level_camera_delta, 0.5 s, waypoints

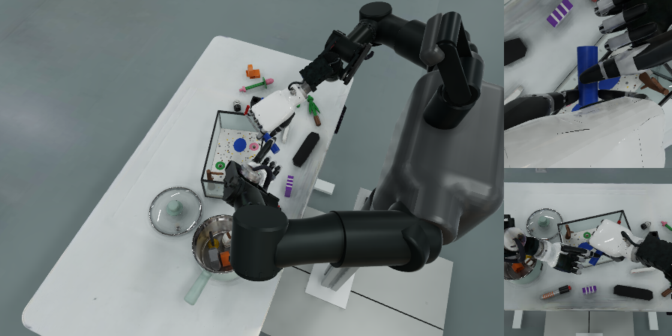R 44 807 573, -11 98 -17, -81 -19 -56, 20, tips -30 103 191, -31 158 203, -32 117 142, -51 122 141, -69 129 139. L 54 810 558, 43 1 90, -21 97 9, 32, tips 11 97 200, 12 160 209, 20 115 147, 38 118 146, 56 125 146. Camera 1002, 0 86 51, 100 0 0

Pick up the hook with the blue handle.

R500499500499500500480 L488501477499499501508t500501500i500500500
